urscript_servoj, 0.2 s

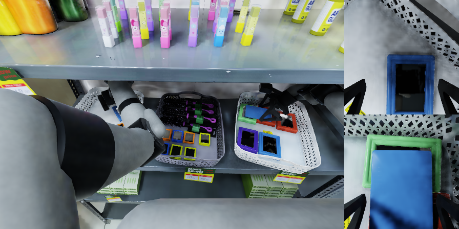R joints -24 44 -11 -77 -8 10 -77, 579 -322 32, 16 48 -86, 94 -33 0, 86. L joints -26 -23 39 -81 -14 72 17, 619 302 45, 35 26 -90, 57 -82 -2, 88. Torso joints 709. Base. Camera 64 62 547, 70 0 -72, 0 -100 0
servoj([-0.4138, 0.7640, -0.1935, -1.3413, -0.1458, 0.1763, -1.3456]) # right
rq_move(13) # right
servoj([-0.4579, -0.3985, 0.6758, -1.4086, -0.2517, 1.2581, 0.2912]) # left
rq_move(4) # left
set_torso([0.709])
set_base([0.000, 0.000, 0.0000])

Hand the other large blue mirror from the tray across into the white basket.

servoj([-0.4167, 0.7615, -0.1960, -1.3403, -0.1525, 0.1798, -1.3456]) # right
rq_move(7) # right
servoj([-0.4579, -0.3986, 0.6758, -1.4086, -0.2517, 1.2580, 0.2894]) # left
rq_move(0) # left
set_base([0.000, 0.000, -0.0007])
